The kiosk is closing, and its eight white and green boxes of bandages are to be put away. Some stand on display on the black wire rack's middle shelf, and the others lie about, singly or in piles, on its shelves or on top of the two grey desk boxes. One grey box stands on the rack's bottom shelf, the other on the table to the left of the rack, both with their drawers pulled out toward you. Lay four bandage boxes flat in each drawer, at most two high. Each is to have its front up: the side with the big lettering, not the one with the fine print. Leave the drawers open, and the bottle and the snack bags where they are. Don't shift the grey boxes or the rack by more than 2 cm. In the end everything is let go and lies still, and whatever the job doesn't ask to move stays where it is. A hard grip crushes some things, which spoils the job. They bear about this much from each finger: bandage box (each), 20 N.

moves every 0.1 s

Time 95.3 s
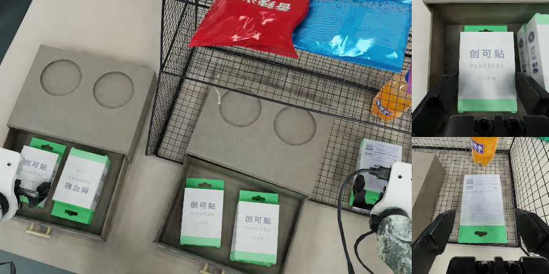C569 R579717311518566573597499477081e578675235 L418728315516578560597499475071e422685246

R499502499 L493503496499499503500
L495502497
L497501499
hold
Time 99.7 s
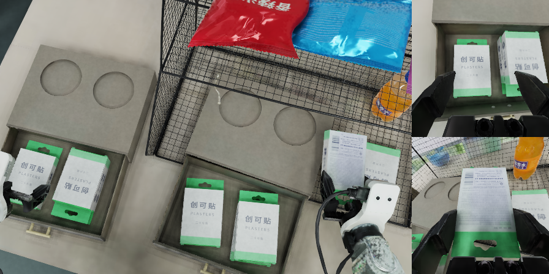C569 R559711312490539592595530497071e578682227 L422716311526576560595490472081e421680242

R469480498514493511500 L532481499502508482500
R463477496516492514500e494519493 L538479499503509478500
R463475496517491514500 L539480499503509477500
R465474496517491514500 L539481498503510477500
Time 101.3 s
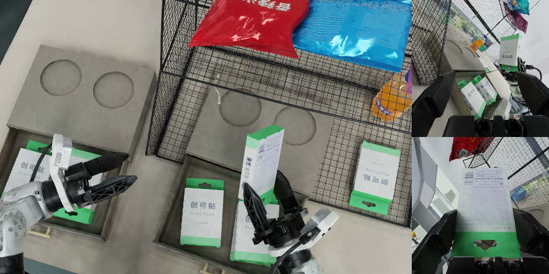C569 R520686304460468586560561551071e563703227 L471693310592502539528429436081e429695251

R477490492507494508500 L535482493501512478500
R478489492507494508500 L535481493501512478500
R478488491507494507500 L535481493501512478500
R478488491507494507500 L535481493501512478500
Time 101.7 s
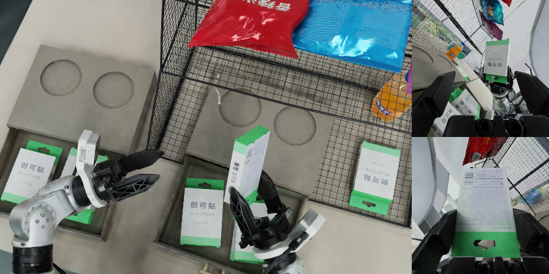C569 R514682302460457581552562559071e559707228 L483687309593477527501426432081e436701255

R477489491507494507500 L536481493502512478500
R483493493505495505500 L534481493501511479500
R489496495502497502500 L530483493501510482500
R492498495501497501500 L525485493501509485500
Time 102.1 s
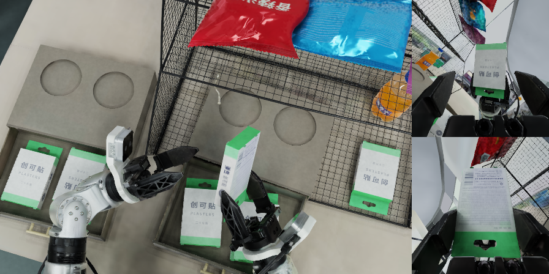C569 R510679301460450577547561564071e555709229 L495680308587452516474431432081e446706259

R493498496 L516490494501506491500
R493498496501497501500 L513491494501505492500
R493498496 L513491494501505492500
R494498497 L514490494501506492500
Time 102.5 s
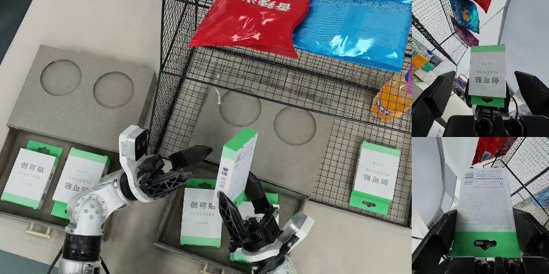C569 R509679301459450576546561565071e555709229 L499678308582445513466434433081e450708261

R496498498 L513491495501505493500
R498499499 L512492495501505494500
L512492494501505494500
L511492494501505494500
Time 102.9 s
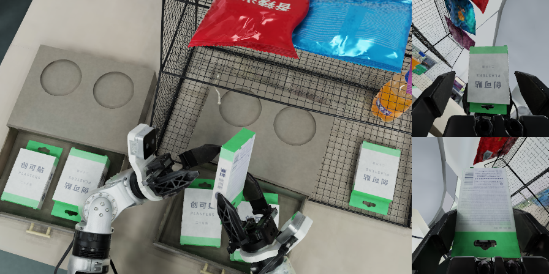C569 R509679300458450576545561565071e555709230 L501677307580441511461436434081e452708261

L511492494501505494500
L509493494502504496500
L507495495502504498500
L505496495502503498500
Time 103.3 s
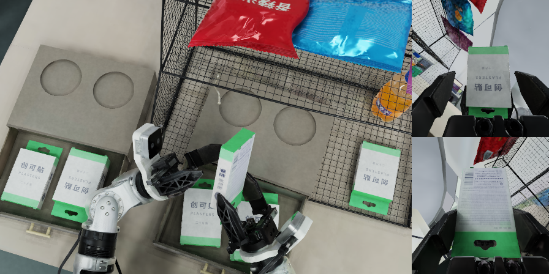C569 R508679300458450576545561565071e555709230 L503676307578438509458437435081e454709262

L505496495501503498500
L504496495501503498500
L505496494501503499500
L503496495501503499500
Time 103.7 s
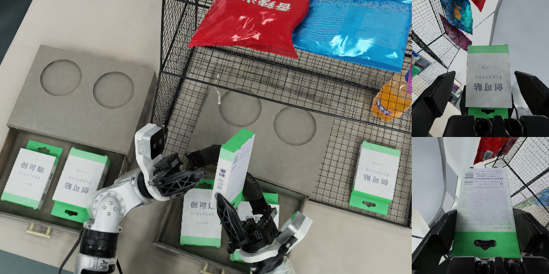C569 R508679300458450576545561565071e555709230 L504675307577437508456438435081e454709262

L502496497
L501498499
hold
hold
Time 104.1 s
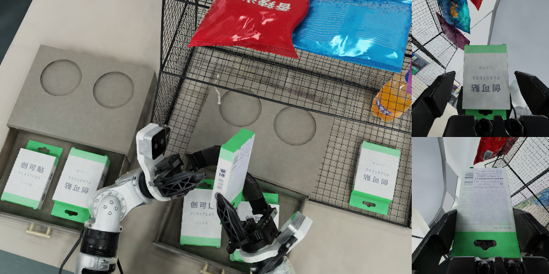C569 R508679300458450576545561565071e555709230 L504674306577437506455439435081e455708263

hold
L507493501
L515486503
L517483502
L515486502
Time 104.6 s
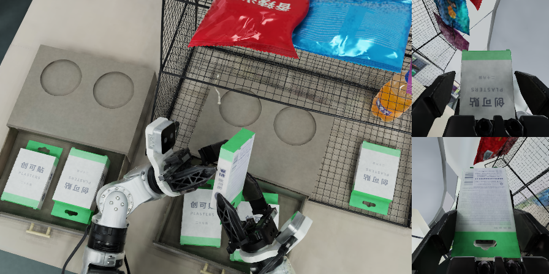C569 R508679300458450576545561565071e555709230 L509670307577437507455439435081e457708265

L509492501
L504496500
L501499499500500500495
L501499499500500500495
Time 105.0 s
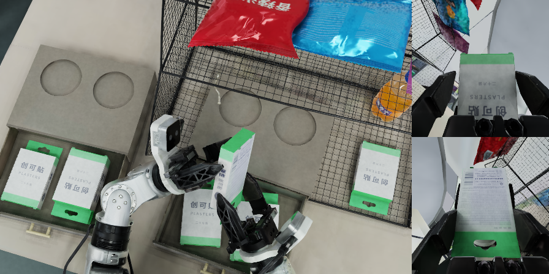C569 R508679300458450576545561565071e555709230 L510669307577437507455438435078e459708266

L501500499500500500490
L501500499500500500490
L500500500500500500490
L500500500500500500490
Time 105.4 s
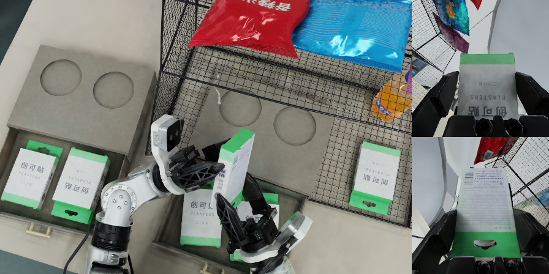C569 R508679300458450575545561566071e555709230 L510668307577437507455438435071e459708266

L500500500500500500495
L500500500500500500495
L500500500500500500495
L500500500500500500505
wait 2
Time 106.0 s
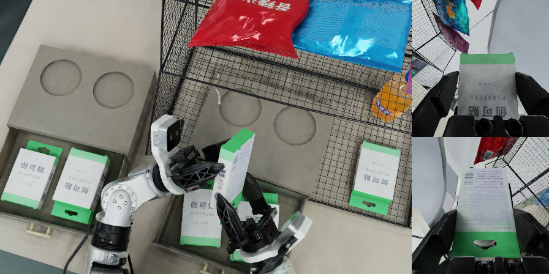C569 R508679300458450575545561566071e555709230 L510668307577437507455438435071e459708266

R500500500500500500514
R500500500500500500512
R500500500500500500508
hold
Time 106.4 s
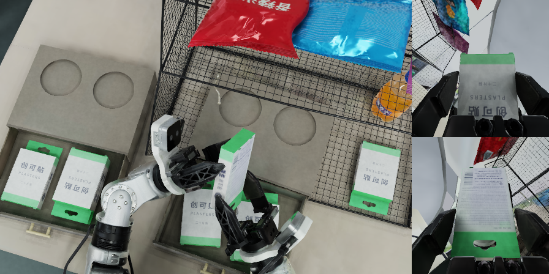C569 R508679300458450576545561565081e555709229 L510668307577437507455438435071e459708266

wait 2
R500500499
R501501498
R504505493
R506508488
R508510484
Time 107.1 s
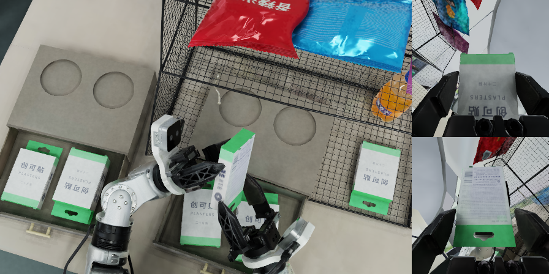C569 R510681298458450576545561565081e556709226 L510668307577437507455438435071e459708266

R508509482
R510511482500500499500
R513513482
R521518488496504495500 L494504502500498504500
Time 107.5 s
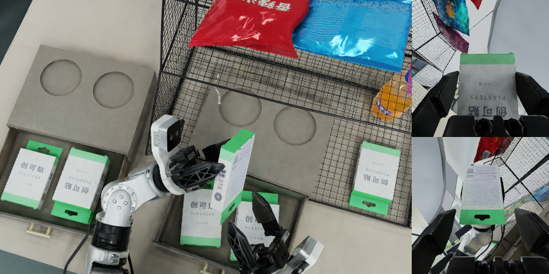C569 R514686292457452577547561564081e559707219 L510669307578437507456438435071e458708266

R529522494491507492500 L487508505501497508500
R523514498493506493500 L488507504500498507500
R524513503492507493500 L481509507500496510500
R528516507490509491500 L474514509499494514500
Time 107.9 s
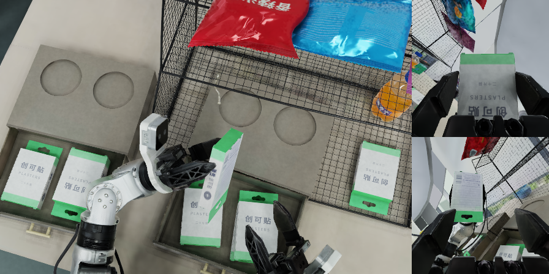C569 R522692291459464584558561555081e564702214 L505672309584447510466434433071e453706265

R534522510487511487500 L467518512499492519500
R534521511486511487500 L466517511499493519500
R534520512486511487500 L466516512499492519500
R535520512486511487500 L466516512498492519500
